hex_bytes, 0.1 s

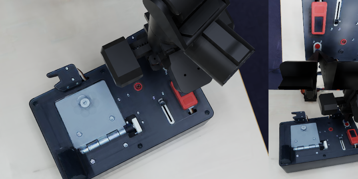R 47 666 204, 0 100 -1, -89 0 -45, 0. Camera 764, 0 98 22, 100 0 0

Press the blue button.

7FF800812800800800FFF
